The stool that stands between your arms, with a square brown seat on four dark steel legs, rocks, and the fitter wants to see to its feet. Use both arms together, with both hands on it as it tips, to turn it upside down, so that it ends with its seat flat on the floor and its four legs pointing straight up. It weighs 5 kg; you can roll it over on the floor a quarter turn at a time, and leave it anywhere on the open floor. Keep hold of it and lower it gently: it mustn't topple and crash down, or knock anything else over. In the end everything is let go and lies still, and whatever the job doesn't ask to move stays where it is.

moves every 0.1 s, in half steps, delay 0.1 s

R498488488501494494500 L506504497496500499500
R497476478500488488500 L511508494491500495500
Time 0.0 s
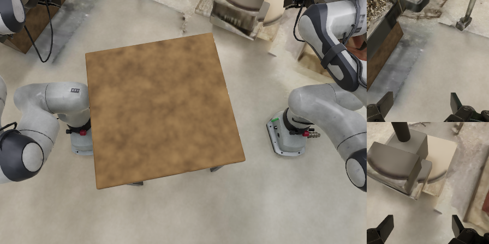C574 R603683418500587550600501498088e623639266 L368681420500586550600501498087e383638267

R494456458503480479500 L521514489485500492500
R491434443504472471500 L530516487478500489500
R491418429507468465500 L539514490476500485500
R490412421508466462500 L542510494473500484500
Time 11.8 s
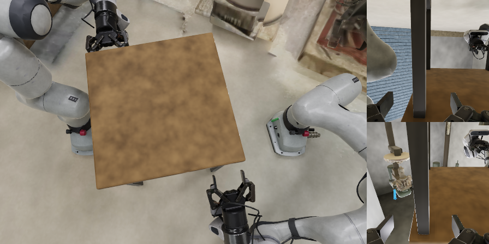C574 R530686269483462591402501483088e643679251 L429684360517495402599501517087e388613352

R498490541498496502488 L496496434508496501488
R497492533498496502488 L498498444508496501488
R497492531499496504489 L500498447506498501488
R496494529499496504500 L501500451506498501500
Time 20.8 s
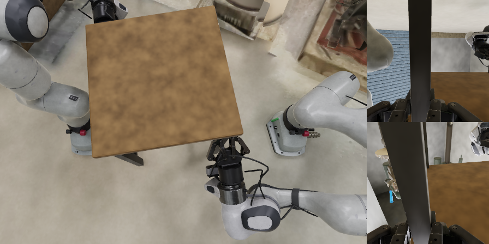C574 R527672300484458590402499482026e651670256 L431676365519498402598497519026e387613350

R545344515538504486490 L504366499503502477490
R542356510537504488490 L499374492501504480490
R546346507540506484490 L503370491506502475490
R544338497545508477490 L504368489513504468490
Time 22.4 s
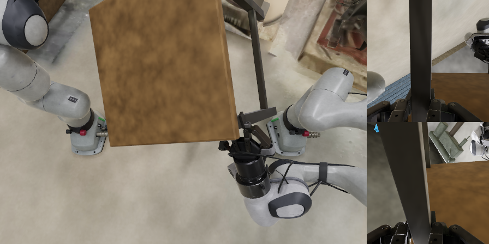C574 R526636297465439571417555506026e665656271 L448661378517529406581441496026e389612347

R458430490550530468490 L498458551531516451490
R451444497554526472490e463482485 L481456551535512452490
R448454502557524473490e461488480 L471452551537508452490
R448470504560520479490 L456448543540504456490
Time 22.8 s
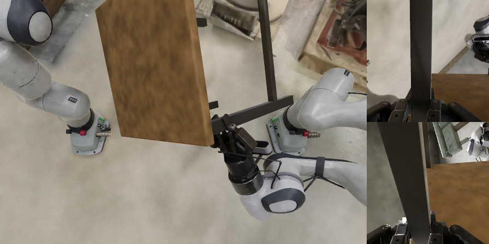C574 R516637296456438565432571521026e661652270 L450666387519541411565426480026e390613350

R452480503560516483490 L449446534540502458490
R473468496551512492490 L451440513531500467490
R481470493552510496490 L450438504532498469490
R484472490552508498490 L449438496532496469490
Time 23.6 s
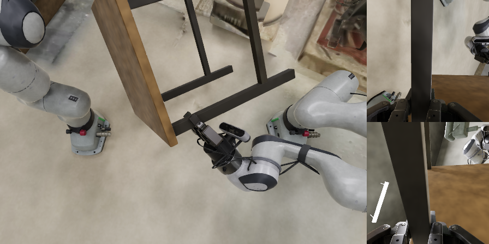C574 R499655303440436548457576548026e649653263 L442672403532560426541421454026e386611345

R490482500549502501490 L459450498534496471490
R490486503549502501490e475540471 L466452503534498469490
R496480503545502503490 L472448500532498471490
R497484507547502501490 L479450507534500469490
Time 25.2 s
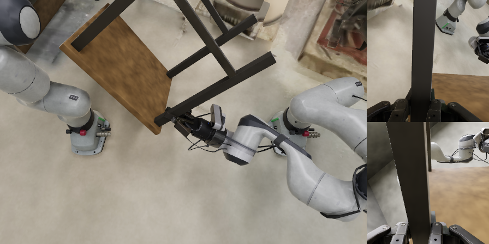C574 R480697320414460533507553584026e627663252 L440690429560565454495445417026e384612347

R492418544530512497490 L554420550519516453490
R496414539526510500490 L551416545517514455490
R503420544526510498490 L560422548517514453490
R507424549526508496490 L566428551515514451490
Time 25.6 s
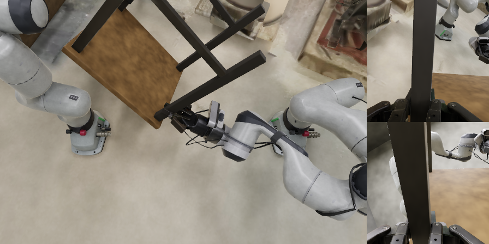C574 R478703326412470537521545587026e624663252 L445694437567558453481453414026e385615357

R511422547526508496490 L563424545513512452490
R521430547525506492490 L569432544513512450490
R528438548523506490490 L573438542512510448490
R500500500500500500490 L500500500500500500490
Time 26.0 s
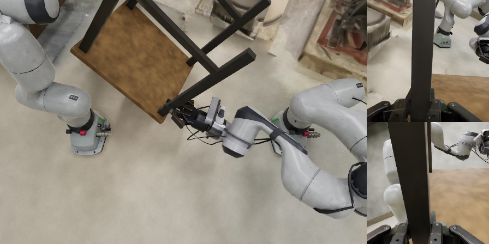C574 R479710332411483541533537587026e622662252 L452701445572550452470461413026e388619368

R500500500500500500490 L500500500500500500490
R488454488502496512490 L499448492503500495490
R479406479507494521490 L492404485503500493490
R480384473506492525490 L483382478503500493490
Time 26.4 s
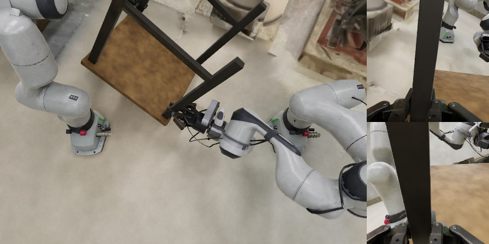C574 R480724334411496545541535584027e618663252 L453715446571550451470459414027e390624375

R479378469508492525490 L480374475503500493490
R481374466508492525490 L475368471503498493490
R480372463510492525490 L471362468505498493490
R482372460510492525490 L468358464505498493490
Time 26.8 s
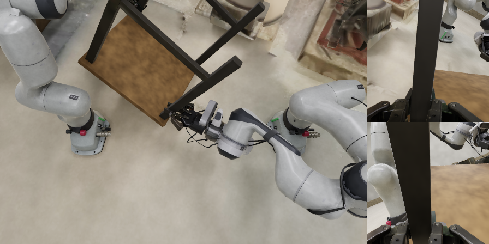C574 R478721333411496546541536583027e618663252 L451715445571550450469458415027e389624374

R484374458510492525490 L466358463505498493490
R483376456510492523490 L466360461505498495490
R485376454510492523490 L464362461505496495490
R485376454510492523490 L464362461505496495490
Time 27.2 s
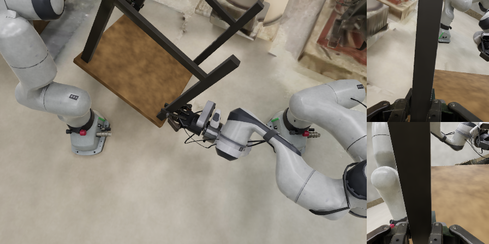C574 R475717331411496546541536584027e618662252 L449711443571550449468458415027e388622372

R487378453510492523490 L462364461505496495490
R492386459510492523490 L467372467505496495490
R497394464510492523490e542476510 L473380472507496495490
R499400468508492523490e540478510 L478386477507496495490
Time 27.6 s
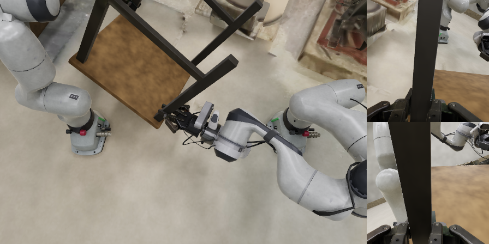C574 R473713328411496545541536584027e619661253 L446707441571549450469458415027e387620369

R502404471508492523490 L481390481505496495490
R502406471508492523490 L481392483505496493490
R502406473508492523490 L483392482505498493490
R502406473508492523490 L483392482505498493490
R523424480510492515490 L504410489508498485490
R547442487511492506490 L526428498508498474490
R568460494512492498490 L550446507511500464490
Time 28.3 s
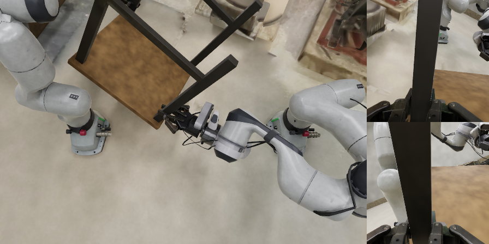C574 R473713328411496545541535584026e620661253 L446707440571549450468458415027e387620369

R568460498512494498490 L550446511509498464490
R573466503511494494490 L559452517510500460490
R572470507513492492490 L560452523510500458490
R575478513513492490490 L563450529512500456490
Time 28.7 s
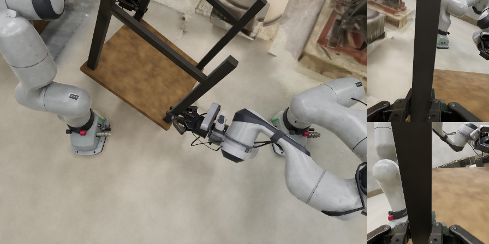C574 R482719328411503546544530585027e626661253 L454716441576542450463464414027e389623374

R561468513511492494490 L549434529510500460490
R557476514511492494490 L549438531510500460490
R553486516511492492490e550466525 L548442535512502458490
R555498516512492488490e546470523 L550448537511502454490
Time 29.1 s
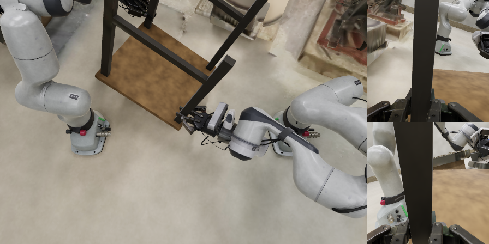C574 R491726330412513546547522585027e630658255 L462725442581532451459471414026e391630382

R542486512511492494490 L537436533510502460490
R538498510511492492490 L531444532510502458490
R532508509511492490490 L523450533511502454490
R530522510512490484490 L522458535513502450490
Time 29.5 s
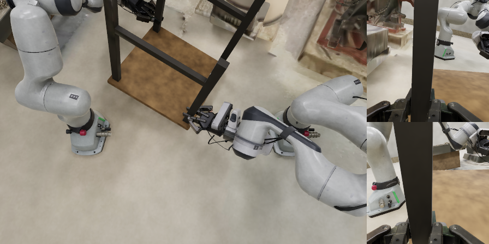C574 R498734332414522547550515585027e632657256 L470734444584523451455478413026e393638390

R520506509511490490490 L509440533512502456490
R513516508509492491490e495484507 L501446536510502456490
R507524507507492491490e484488504 L495450537510502456490
R507534505506492489490 L492452538510502456490
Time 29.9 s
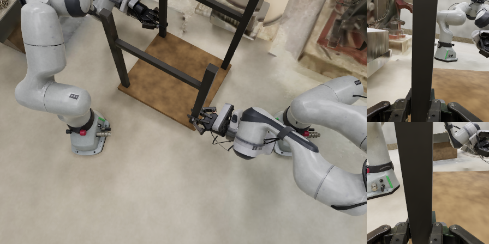C574 R503743333417530547551508585027e629656256 L474746445586514451453486413026e394649398

R500522500505492493490 L487438536508502460490
R501510496501492496490 L481436533508502471490
R503496491500494498490 L477426532509502478490
R506488489498494498490 L477438532509500491490
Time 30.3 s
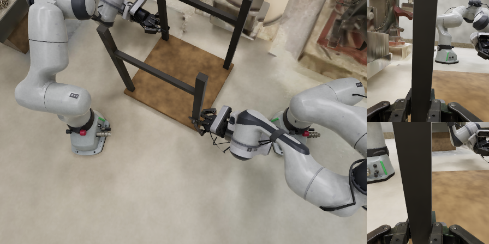C574 R504752334420536548552502585027e624657254 L475753446587506451451493413026e394659403

R510490486495494497490 L476448530509500495490
R512492484495494497490 L474456528510500497490
R514496484495494495490e516474514 L474462528510500499490
R515498481495494495490 L474468530508500501490
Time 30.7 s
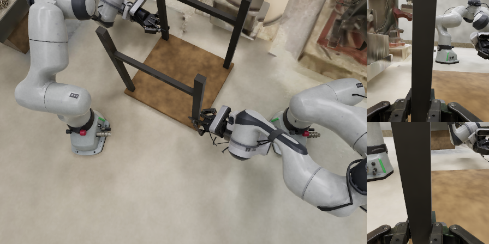C574 R504753334421537549552501585027e622657254 L475753447587506451451495413026e394659404

R515498481495494495490 L472474530509500503490
R517500481495494495490 L472480530509500503490
R519502479495494495490 L470486531511500504490
R517500481495492495490 L470486531511500504490
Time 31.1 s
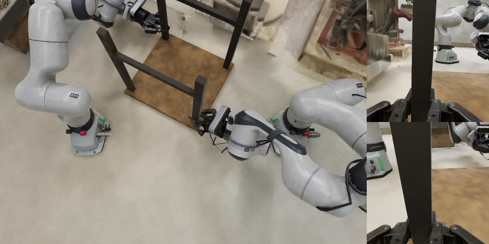C574 R504754334422538549553500585027e622657254 L475753447587506451451495413026e394659404

R517500481495492495490 L470486531511500504490
R517498481495492497490 L470486531509500505490
R517498481495492497490 L470486531509500505490
R517498481495492497490 L470486531509500505490
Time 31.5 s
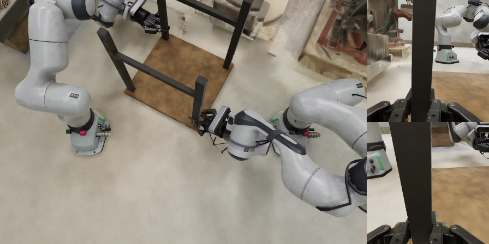C574 R504754334422539549553500585027e622657254 L475753447587506451451495413026e394659404

R517498481495492497490 L470486531509500505490
R517498481495492497490 L470486531509500505490
R517498481495492497490 L470486531509500505490
R517498481495492497490 L470486531509500505490
R517498481495492497490 L470486531509500505490
R517498481495492497490 L470486531509500505490
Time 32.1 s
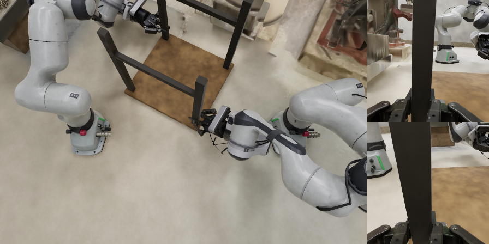C574 R504754334422539549553500585027e622657254 L475753447587506451451495413026e394659404

R517498481495494497490 L470486531509500505490
R517498481495494497490 L470486531509500505490
R517498481495494497490 L470486531509500505490
R500500500500500500490 L500500500500500500490
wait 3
R500500500500500500540 L500500500500500500540
R500500500500500500540 L500500500500500500540
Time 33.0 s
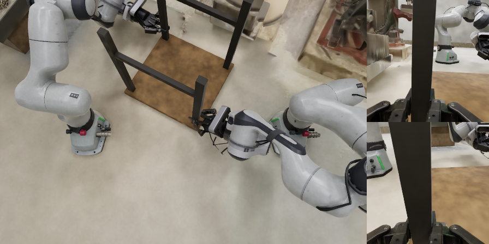C574 R504754334422539549553500585027e622657254 L475753447587506451451495413026e393660404

R500500500500500500540 L500500500500500500540
R504506499500500498539 L500500500500500500539
R510514497501498496526 L498500498500500502526
R512516496501498496513 L498498498500500502513
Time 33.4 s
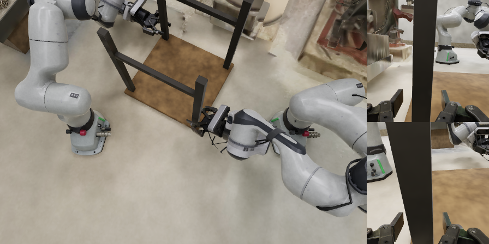C574 R503752335421538549554502584069e621657254 L476753447587505451451495413068e393660404

R512516496
R512516496
R512516496
R512516496
R512516496
R510514497
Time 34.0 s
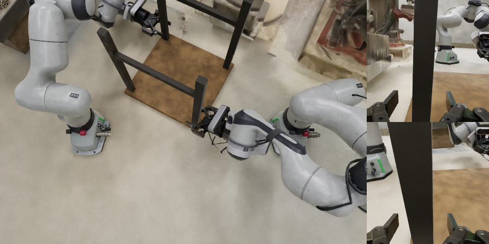C574 R503753335421538549553501585076e621657254 L476753447587505451451495413075e393660404

R508508499
R523490490 L477494510
R538476482 L459490520
R537474480 L459490520
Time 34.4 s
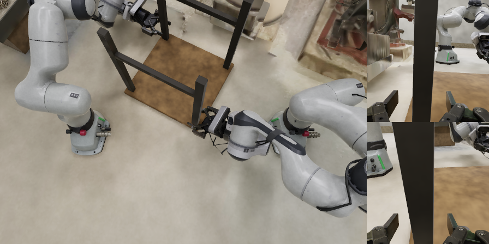C574 R505754334422540549553500585076e623657254 L475753448587506451452495413075e393660404

R543464475 L452488519
R543462477 L453488513
R542460482 L455490507500508502500
R536462484501502506500 L458494502500508502500
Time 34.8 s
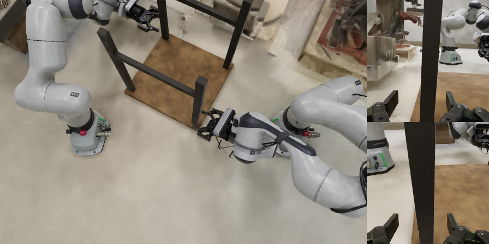C574 R510752330423542548553500585076e631657255 L469751453589505454454495411075e390660404

R529464490503502506500 L464496499500510502500
R523468494503502506500 L469500495500510502500
R520472497503502506500 L471502494500510502500
R518474499501502506500 L473504494500510502500
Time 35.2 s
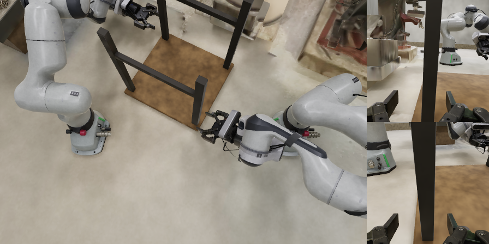C574 R514749327422541548552499585076e640660256 L465749455589505455455495411075e388660405

R518474499 L473504494500510502500
R520474497e551532504 L473506494500510502500
R518478499e545530505 L476508491500510502500
R514480500 L480510489500510502500
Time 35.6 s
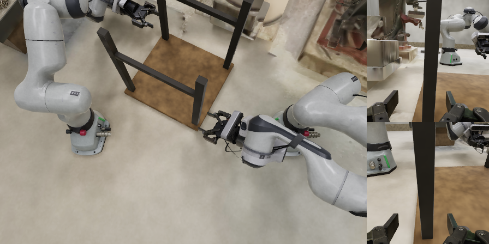C574 R516748326423541548553499585076e644662256 L463748456589505455455495411075e387660405

R509480503501500506500 L484512488500510502500
R507482505 L486512486500510502500
R507484505 L490510489500508502500
R509486505 L493510491500508502500
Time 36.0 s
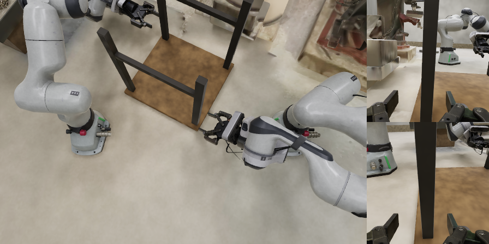C574 R516747326422540548552499585076e646664256 L462748456588505453454495412075e387660405

R509488505 L493510493500506502500
R509488505 L493510493500506502500
R509488505 L495510493500506502500
R509488505 L495510493500506502500
R509488505 L495510493500506502500
R507488505 L495510493500506502500
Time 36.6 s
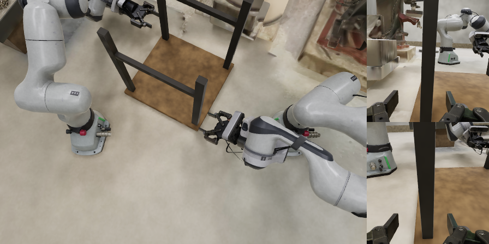C574 R516747326422540548553499585076e646665256 L462748456588506453453495412075e386660405

R505488503 L495508495
R502490502 L497506496
R500494502 L498504498
R500496502
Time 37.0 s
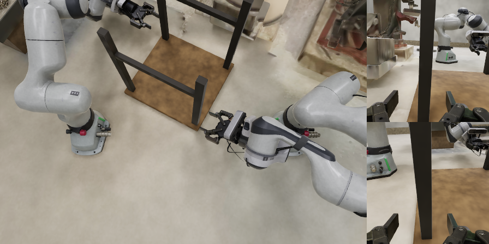C574 R517746326421539548552500585076e648666256 L461749455587506451451495413075e386661405

hold
hold
hold
hold
hold
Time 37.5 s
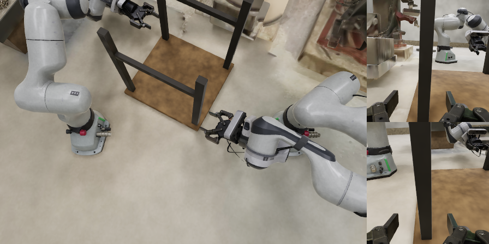C574 R517746326421539548553500585076e648666256 L461749455587506451451495413075e386662405

hold
hold
hold
hold
